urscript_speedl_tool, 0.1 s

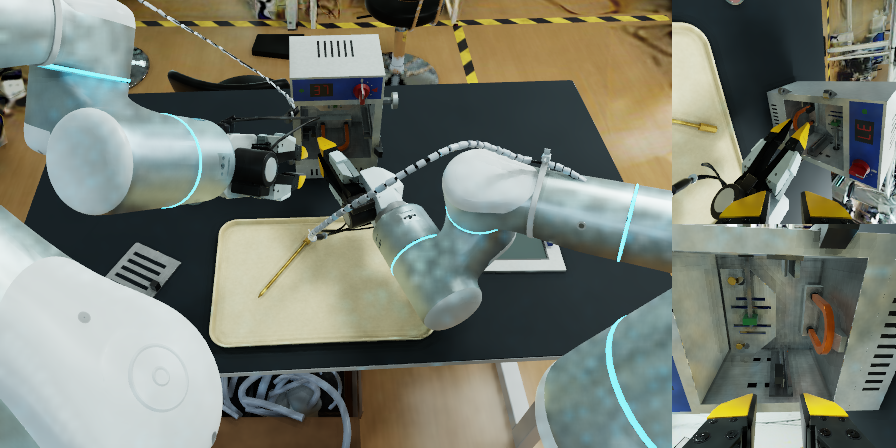R -20 741 759, -41 1 91, 0 100 -1, 32. L -48 622 603, 36 66 65, 11 -73 68, 22. Camera 857, 1 79 62, 100 -1 0

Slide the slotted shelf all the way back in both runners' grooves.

speedl(in_tool([0.000, 0.000, 0.000, 0.00, 0.00, 0.00]), a=5) # right
rq_move(197) # right
speedl(in_tool([0.079, -0.101, 0.014, 0.23, 0.70, 0.25]), a=5) # left
rq_move(216) # left
